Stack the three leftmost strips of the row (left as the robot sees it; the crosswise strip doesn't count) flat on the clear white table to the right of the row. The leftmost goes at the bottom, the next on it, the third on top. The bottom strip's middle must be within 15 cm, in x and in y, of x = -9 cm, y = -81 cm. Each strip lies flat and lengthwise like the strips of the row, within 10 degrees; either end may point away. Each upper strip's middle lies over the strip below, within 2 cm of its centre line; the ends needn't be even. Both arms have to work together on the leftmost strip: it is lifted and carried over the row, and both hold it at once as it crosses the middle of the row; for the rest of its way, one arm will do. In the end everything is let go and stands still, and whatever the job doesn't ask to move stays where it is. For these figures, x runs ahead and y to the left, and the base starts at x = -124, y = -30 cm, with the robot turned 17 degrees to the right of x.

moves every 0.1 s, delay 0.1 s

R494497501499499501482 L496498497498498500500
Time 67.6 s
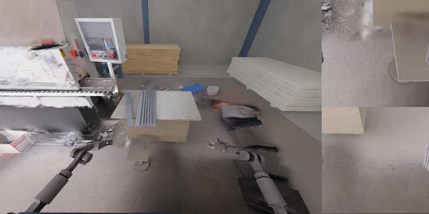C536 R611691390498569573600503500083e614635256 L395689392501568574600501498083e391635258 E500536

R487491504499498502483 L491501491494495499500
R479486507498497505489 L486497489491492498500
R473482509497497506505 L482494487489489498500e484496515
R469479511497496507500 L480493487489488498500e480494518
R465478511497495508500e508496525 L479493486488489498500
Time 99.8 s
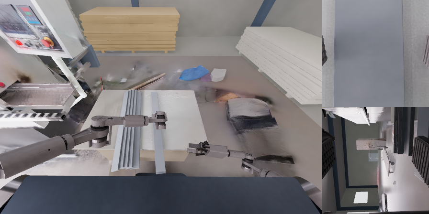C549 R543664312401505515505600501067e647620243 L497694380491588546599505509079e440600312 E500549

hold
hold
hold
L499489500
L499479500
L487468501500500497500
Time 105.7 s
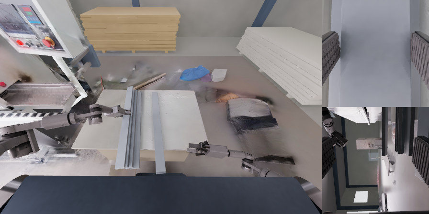C549 R543664312401505515505600501067e647620243 L439678382516586549596476511060e363602304 E500549

L558498500499502508490
L558498501500502508490e568510519
L557498500500501507490e569507513
L557499498499501507490
L556499500500501508490
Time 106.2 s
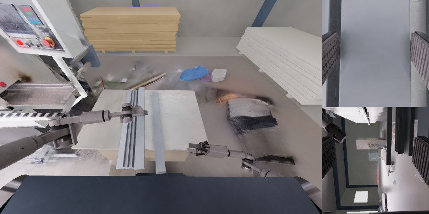C549 R543664312401505515505600501067e647620243 L470678381502588547599493510060e401605315 E500549

L555499500500501508490
L552503498499502507490
L548507499499501507490
L530515500500501505490
L515520500
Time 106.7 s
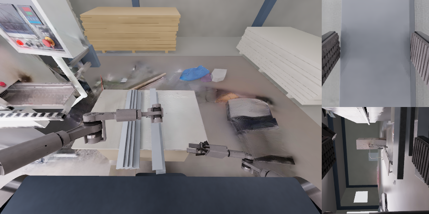C549 R543664312401505515505600501067e647620243 L496682380493589546600504509060e432600316 E500549

L505518499e510496498
L500512499e504495503
L499508502
L499507501
L499504500500499500521
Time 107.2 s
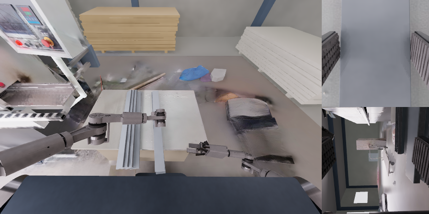C549 R543664312401505515505600501067e647620243 L496689381491588546600506508060e438599315 E500549

L500501500500499500521e501493506
L500500500500500500520e500493507
L499499502501501501510
hold
hold
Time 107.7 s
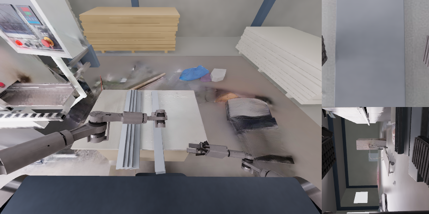C549 R543664312401505515505600501067e647620243 L497690380491588546599505508079e438598316 E500549

hold
hold
L500490500
L500479500
L496466501
L492457500
